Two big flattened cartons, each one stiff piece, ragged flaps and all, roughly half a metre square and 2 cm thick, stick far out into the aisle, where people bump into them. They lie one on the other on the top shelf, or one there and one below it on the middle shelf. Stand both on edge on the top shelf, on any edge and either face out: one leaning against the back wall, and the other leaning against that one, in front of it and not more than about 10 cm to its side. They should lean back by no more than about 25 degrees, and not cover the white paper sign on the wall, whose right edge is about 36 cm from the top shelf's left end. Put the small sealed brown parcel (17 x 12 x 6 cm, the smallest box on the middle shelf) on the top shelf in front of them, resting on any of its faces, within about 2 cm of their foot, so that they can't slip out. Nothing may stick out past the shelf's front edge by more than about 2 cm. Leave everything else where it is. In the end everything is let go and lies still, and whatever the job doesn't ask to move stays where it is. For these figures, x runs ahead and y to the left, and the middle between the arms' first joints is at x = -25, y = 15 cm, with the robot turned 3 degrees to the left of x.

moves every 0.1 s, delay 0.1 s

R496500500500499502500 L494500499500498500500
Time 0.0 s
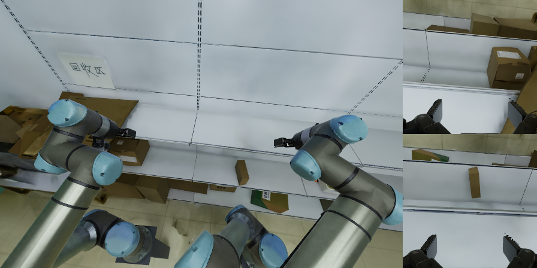C549 R601638350504588547400500508087 L417639362504588547400502504087

R492501501499497503500 L488500498500496500500
R488501501499496504500 L483500497500495500500
R488501502499496504500 L483500496500495500500
R488500501500497505500 L483500496500495500500
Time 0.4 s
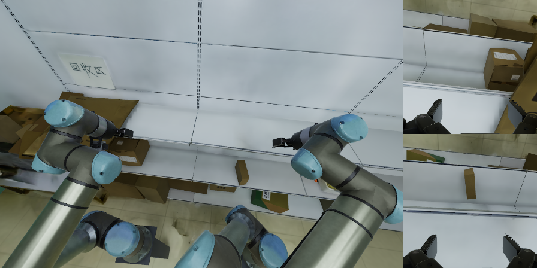C549 R599639351499589546400496505087 L413639362502588548400502500087

R488500501499497505500 L483500496500495500500
R488500501499496504500 L483500497500495500500
R489501501499496504500 L484500497500495500500
R489501501500496504500 L484500496500495500500
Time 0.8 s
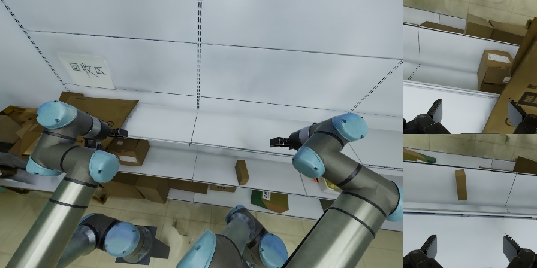C549 R594639351492589545400491501087 L407639361499588548400502494087

R489500501500497505500 L484500495500495500500
R489500502499497504500 L483500495500495500500
R489500502499496504500 L484500495500495500500
R488501501499496504500 L484500495500495500500
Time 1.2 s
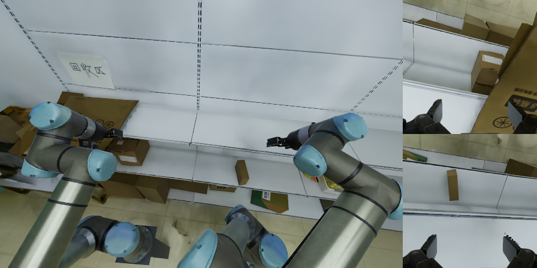C549 R590639351485589544401485497087 L401639359496588547401502487087

R488500501500496505500 L484500495500495500500
R488500501499497505500 L483500494500494500500
R489500501499496505500 L484500495500495500500
R489500501499496504462 L485500494500495500500
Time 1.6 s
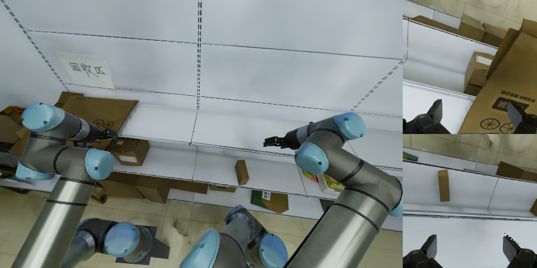C549 R586640352478588542402479493087 L395640358493588547402502481087

R489500501500496504462 L485500493500495500500
R489500501500497504463 L485499493500495500500
R488500501499497505479 L484500493500494500500
R488500501499497505500 L484500493500495500500
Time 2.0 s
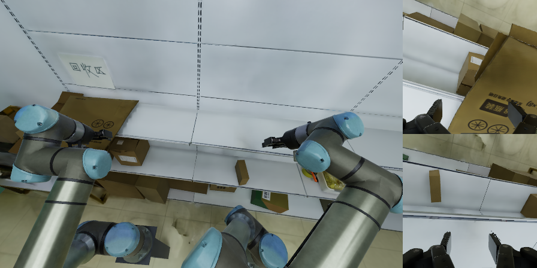C549 R582640352472587541404474488052 L390640355490588546403502475087

R488500501499496505500 L484499493500495500500
R489501501500496504500 L484499492500495500500
R489500501499496504500 L485499493500495500500
R489500501499497504500 L486500492500495500500
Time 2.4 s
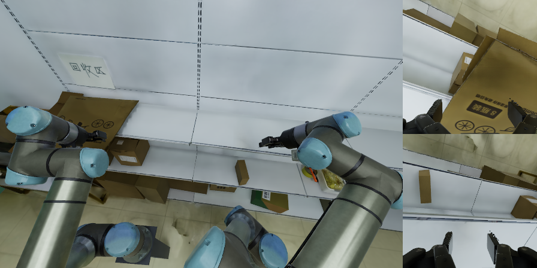C549 R578640353465585539406469484049 L384640353487588545405502469087

R489500501499497505500 L486499492501495500500
R489501501500497505500 L486499491501495500500
R488500501500496505500 L485500491500494500500
R488500500499496504500 L485500491500494500500
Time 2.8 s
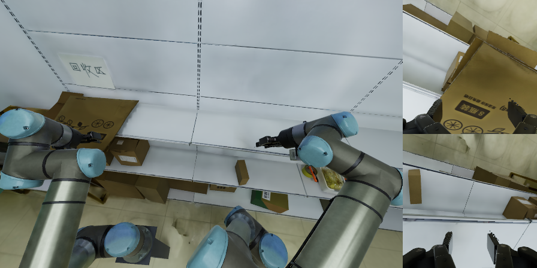C549 R575641353459584537409464482049 L380639351485588545407502464087

R488500500499496504500 L485500491500495500500
R489500501499497504500 L485499491500495500500
R489500501500497505500 L486500491500495500500
R489500501499497505500 L487500490500495500500
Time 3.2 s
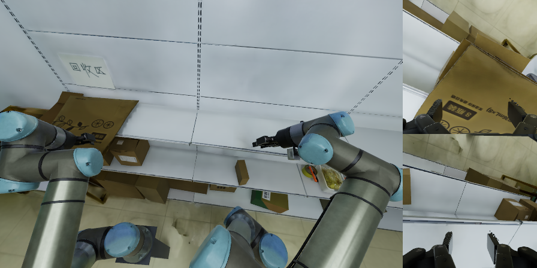C549 R570641353453581534412458478049 L374640347481588544410502457087

R489500500500496505500 L487499490500495500500
R489500501499496504500 L487500489500495500500
R489500501500496504500 L487500489500495500500
R489500501499497505500 L487499489500495500500
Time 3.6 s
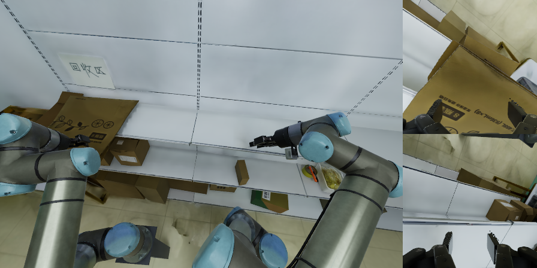C549 R567641353447579532415454474049 L370640344479588542412502452087

R489500501499497505500 L487499489500495500500
R488500500499497505500 L487500489500495500500
R489500501500496504500 L487499489500495500500
R489500500500496505500 L488499489500495500500
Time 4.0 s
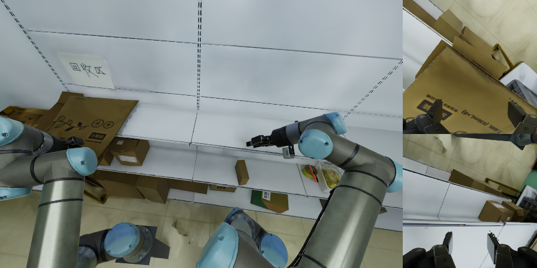C549 R562641354441576528420448471049 L364640340476588541416502446087

R489501501499496505500 L488500489500495500500
R489500500499497505500 L488500488501495500500
R489500501499497504500 L488499487501495500500
R489499500499497504500 L489500487500495500500
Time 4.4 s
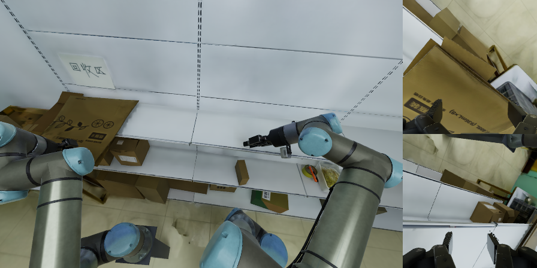C549 R558641354435572525424443468049 L360640336474588539419502441087

R488500501499496505500 L489500488500495500500
R489499501500496505500 L488499488500494500500
R489500501500497505500 L488499488500495500500
R489500500499497504500 L489499488500495500500
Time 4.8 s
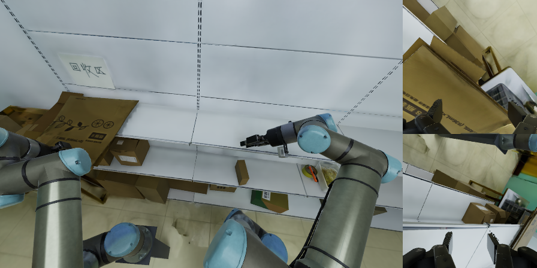C549 R554641354430568522429438465049 L356640331471588538423502436087

R489500500499497504500 L489499487500495501500
R488500500499496505500 L490499486500495500500
R489499501500497505500 L490499486500495500500
R488500501499497505500 L490500486500495500500
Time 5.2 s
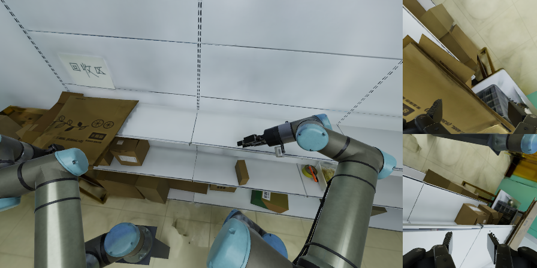C549 R550642354426564518434434463049 L352640327469588536427502431087

R489500501499497504500 L490499487500495500500
R488501500499496505500 L489499486500494500500
R489500500499496505500 L490500486500495500500
R489500500499497505500 L491499486500495500500
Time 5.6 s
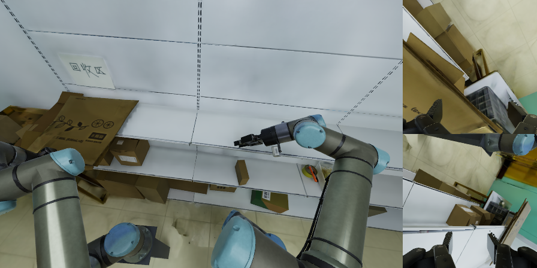C549 R546642354421560514440430461049 L348640322467588533432502427087

R489499501499497504500 L492499485500495501500
R489499501500497504500 L492499485500495500500
R488500501499497505500 L492500485501495500500
R488500500499497505500 L491500485500495500500
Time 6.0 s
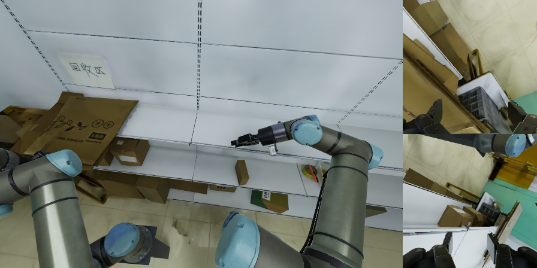C549 R543642355418556511445427460049 L345640317464588531436502423087

R488500500499497505500 L492499486500495500500
R488500500499496504500 L492499485500494500500
R489500501499497504500 L492499485501494500500
R489500501499497505500 L493500485500495500500
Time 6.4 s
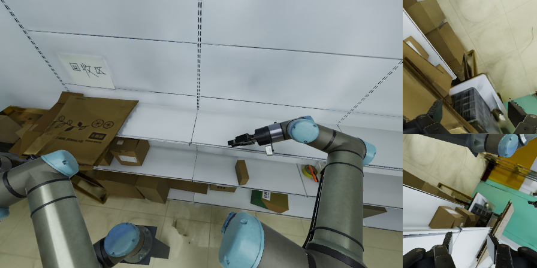C549 R538642355414551507451423459049 L342639312463588529442502419087

R489500501499497505500 L493500484500495500500
R487501500499496505500 L494500484500495500500
R487500501499497504500 L493499484500495501500
R488500501499497505500 L494499485500495500500
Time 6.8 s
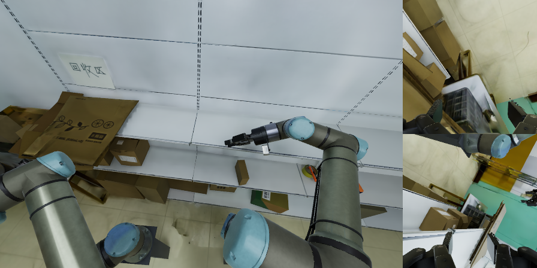C549 R534642355411546503457420458049 L339640306461588527447502415087

R488500501499497505500 L493500484500495500500
R488500501499496505500 L494500484500495500500
R488500501499497504500 L494499485500495501500
R487500501499497505500 L496500490500497500500
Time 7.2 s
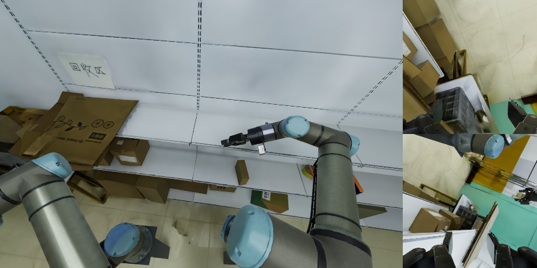C549 R530642355409540499464417457049 L337639301459588524452502412087

R485500501499497506500 L498500495
R483500501498496506500
R483500502498496506500
R483500502498496506500
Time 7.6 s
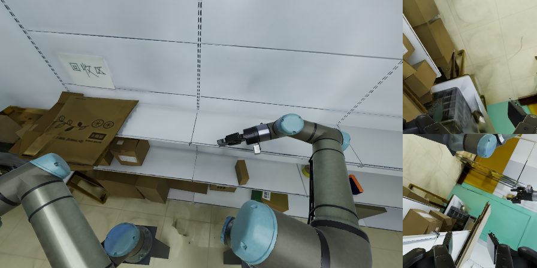C549 R525642356406534494472414457049 L336640299459588523454502411087

R483501502499496506500
R489500501499497504500
R489500502499497504500
R488500502498498504500
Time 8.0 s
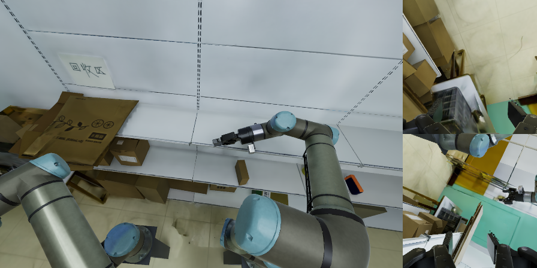C549 R519642356404527490479412458049 L336640299459588523454502411087

R483501503498497505500
R483501502498497505500
R483501503499496505500
R483500503499497505500
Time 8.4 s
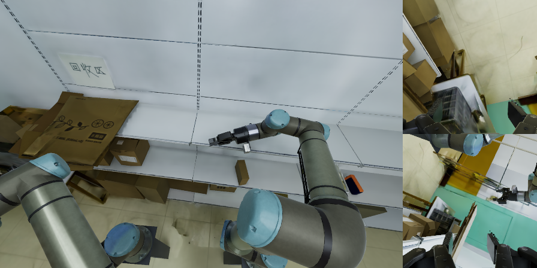C549 R514643357403521485486410459049 L336639299459588523454502411087

R483500503498497505500
R488500502498498504500
R488501502499498503500
R487500502500499503500
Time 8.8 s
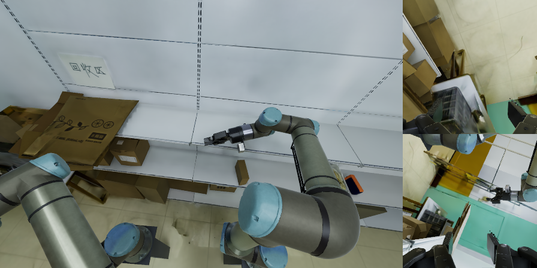C549 R509643358403516482493408460049 L336639299459588523454502411087

R483500502499499503500
R484500502499499503500
R484500502499499503500
R483500503499499503500
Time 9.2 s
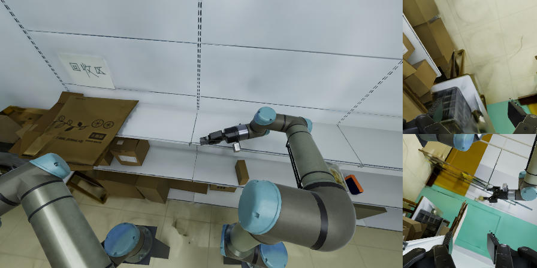C549 R503643359403512481497408461049 L336639299459588523454502411087

R483500503499499503500
R484501503499499503500
R484500502
R483500501500500502500
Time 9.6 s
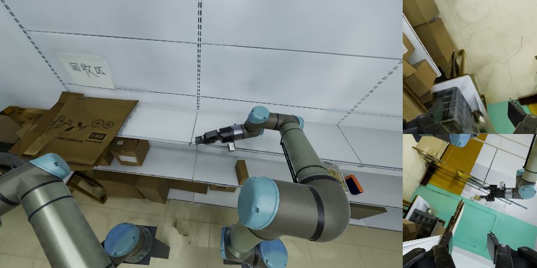C549 R498643360402508479500408462049 L336639299459588523454502411087

R483499501500501502500
R483500501
R483500501500501502500
R483500501
